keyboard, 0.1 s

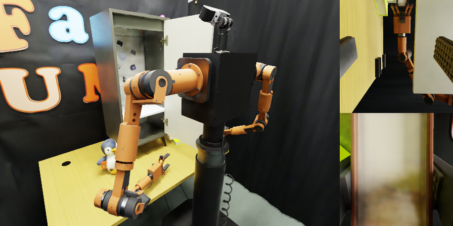R 156 634 1384, -79 2 62, -1 -100 2, 41. L -9 655 910, 53 1 85, 1 -100 0, 72. Camera 739, 0 34 94, 100 0 0

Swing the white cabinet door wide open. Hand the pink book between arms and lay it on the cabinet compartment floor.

R> d14 r5 s12 q1 x41
